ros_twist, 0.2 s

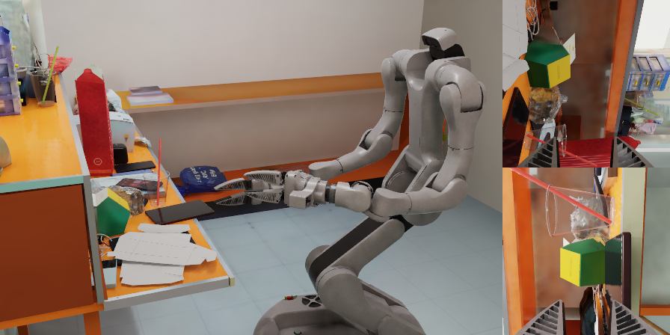R 456 -53 47, 97 26 1, 1 0 -100, 41. L 387 180 176, 89 -45 0, 0 0 100, 47. Base. Camera 634 1740 806, -15 -93 -34, -99 16 0

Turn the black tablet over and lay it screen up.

right_twist: {linear: {x: -0.010, y: -0.047, z: 0.152}, angular: {x: -0.01, y: -0.02, z: 0.09}}
right_gripper: {position: 0.042}
left_twist: {linear: {x: 0.000, y: 0.000, z: 0.000}, angular: {x: 0.00, y: 0.00, z: 0.00}}
left_gripper: {position: 0.048}
cmd_vel: {linear: {x: 0.000, y: 0.000}, angular: {z: 0.00}}
